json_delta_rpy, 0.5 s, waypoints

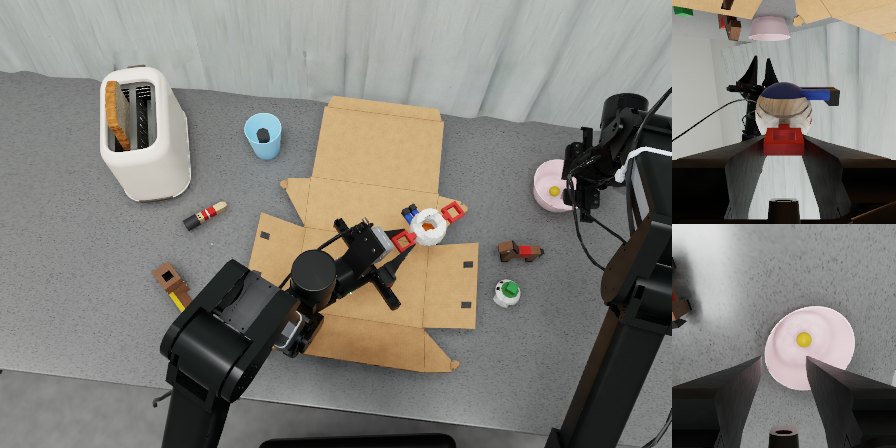R 495 -394 110, 17 1 -99, 97 -16 16, 38. L 362 -71 182, 52 -85 -9, 85 52 2, 29. Camera 60 52 956, 40 -2 -92, -2 -100 1

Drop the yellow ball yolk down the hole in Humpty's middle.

{"right": {"position": {"x": 27.6, "y": -26.3, "z": -43.3}, "rotation": {"roll": -2.7, "pitch": -1.8, "yaw": 8.3}, "grip": 0.46}, "left": {"position": {"x": 3.2, "y": 6.7, "z": 1.2}, "rotation": {"roll": -2.3, "pitch": -1.1, "yaw": -3.9}, "grip": 0.00}}
